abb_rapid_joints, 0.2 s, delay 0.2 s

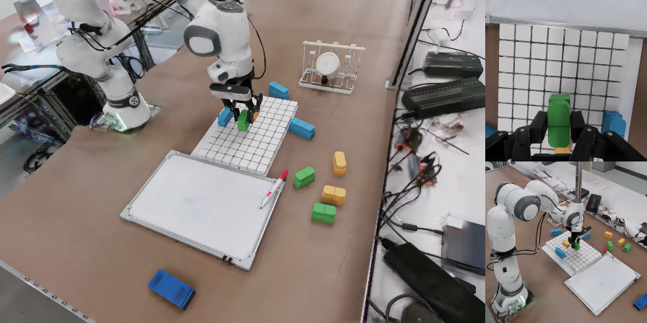R joints -20 9 24 -132 -8 140 95, 523 36 100, 0 -2 -100, -99 -10 0, 30. Camera 879 -602 722, -34 56 -76, 91 41 -11
MoveAbsJ [-19.6,8.9,23.7,-132.1,-8.0,140.1,95.4], vmax, fine, tool0;
g_MoveTo 30.1;

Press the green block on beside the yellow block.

MoveAbsJ [-18.3,10.7,22.6,-135.0,-8.3,144.9,100.9], vmax, fine, tool0;
g_MoveTo 0.1;
